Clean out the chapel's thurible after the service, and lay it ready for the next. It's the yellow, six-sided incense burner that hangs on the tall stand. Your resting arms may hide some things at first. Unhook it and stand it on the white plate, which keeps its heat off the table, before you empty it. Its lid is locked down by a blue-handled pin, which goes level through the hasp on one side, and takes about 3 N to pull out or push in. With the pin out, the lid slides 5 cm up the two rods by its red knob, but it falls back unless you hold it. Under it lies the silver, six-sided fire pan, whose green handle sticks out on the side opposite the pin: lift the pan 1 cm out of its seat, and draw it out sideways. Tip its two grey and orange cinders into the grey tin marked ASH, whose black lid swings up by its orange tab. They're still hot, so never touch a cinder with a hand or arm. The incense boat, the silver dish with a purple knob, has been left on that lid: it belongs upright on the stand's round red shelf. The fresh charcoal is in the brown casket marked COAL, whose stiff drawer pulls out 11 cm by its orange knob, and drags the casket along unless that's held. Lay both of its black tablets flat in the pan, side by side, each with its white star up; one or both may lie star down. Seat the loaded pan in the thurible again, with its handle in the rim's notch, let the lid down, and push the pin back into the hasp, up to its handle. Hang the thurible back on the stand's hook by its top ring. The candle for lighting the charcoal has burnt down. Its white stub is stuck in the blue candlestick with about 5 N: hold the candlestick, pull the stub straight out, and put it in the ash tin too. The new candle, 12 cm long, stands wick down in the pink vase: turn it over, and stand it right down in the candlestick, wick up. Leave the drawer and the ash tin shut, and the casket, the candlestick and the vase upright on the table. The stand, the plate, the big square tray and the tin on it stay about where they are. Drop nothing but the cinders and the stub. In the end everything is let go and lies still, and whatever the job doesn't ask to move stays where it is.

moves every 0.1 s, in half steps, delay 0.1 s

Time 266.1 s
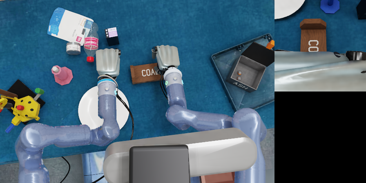C581 R517756318447585493487500599033e576679252 L482744310528596506499495600049e435673244

R433488506497498526500 L462488513505488476500
R439490504497498522500 L460492511502490482500
R437490504497498522500 L460498511502490482500
R433488506495498526500 L456504515505488476500
R437488504497498524500 L456508513504488480500
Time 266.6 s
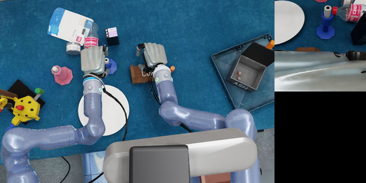C581 R502754319431571490486500599033e572683252 L473742313546588512488493599049e425674241

R439488504497498524500 L460510511504490482500
R433488504497498526500 L466514510505490478500
R439488502497496522500 L469514508502490482500
R448492499498496518500 L477524503503488478500
R455492504498498516500 L481528504505486472500
